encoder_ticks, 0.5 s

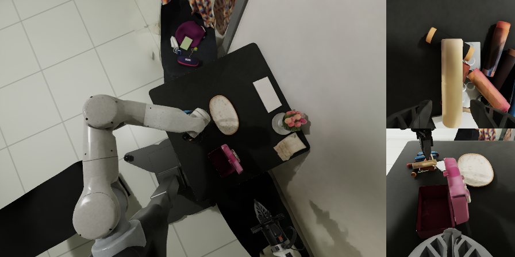R joints -52 -53 65 -80 14 16 84, 455 -98 206, 0 87 -50, 100 0 0, 0. L joints 6 -17 16 -102 22 -34 -64, 364 323 74, 0 0 -100, -37 93 0, 36. Camera 316 275 940, 4 6 -100, 91 -42 1
1455,1446,2787,1142,2210,2235,3006,0,2111,1850,2226,888,2302,1659,1322,36

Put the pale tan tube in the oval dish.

1455,1446,2787,1142,2210,2235,3006,0,2158,1829,2247,908,2362,1682,1387,0
